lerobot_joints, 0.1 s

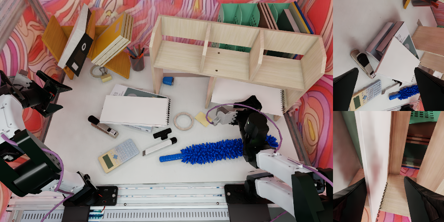R joints 9 64 10 42 12 -88, 330 -328 148, 98 -7 -21, 21 0 98, 59. L joints 38 86 72 -45 41 -18, 332 414 207, 71 -27 -65, 40 -60 70, 93. Camera -112 14 849, 50 0 -86, -1 -100 -1
{"right_j1.pos": 8.9, "right_j2.pos": 63.6, "right_j3.pos": 9.7, "right_j4.pos": 42.0, "right_j5.pos": 12.3, "right_j6.pos": -87.8, "right_grip.pos": 63, "left_j1.pos": 38.3, "left_j2.pos": 86.1, "left_j3.pos": 72.1, "left_j4.pos": -44.6, "left_j5.pos": 41.0, "left_j6.pos": -18.4, "left_grip.pos": 100}

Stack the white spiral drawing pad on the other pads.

{"right_j1.pos": 9.3, "right_j2.pos": 64.2, "right_j3.pos": 10.9, "right_j4.pos": 41.4, "right_j5.pos": 12.9, "right_j6.pos": -87.0, "right_grip.pos": 17, "left_j1.pos": 38.3, "left_j2.pos": 86.1, "left_j3.pos": 72.1, "left_j4.pos": -44.6, "left_j5.pos": 41.0, "left_j6.pos": -18.4, "left_grip.pos": 100}
